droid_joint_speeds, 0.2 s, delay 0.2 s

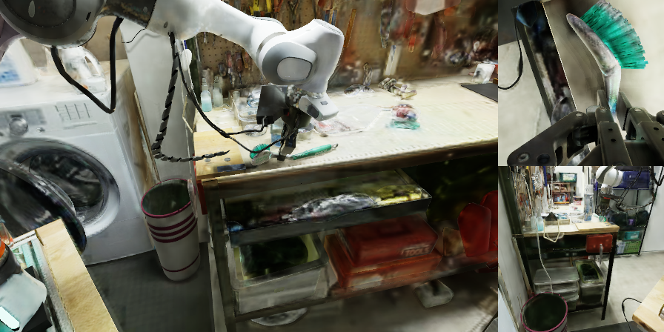R joints -5 40 -15 -79 23 107 21, 673 -135 22, -6 25 -97, 73 67 13, 12. Camera 167 -582 428, 54 63 -55, 74 -67 -4

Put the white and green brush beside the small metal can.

[-0.01, -0.02, -0.01, 0.04, -0.01, -0.06, 0.02, 0.54]
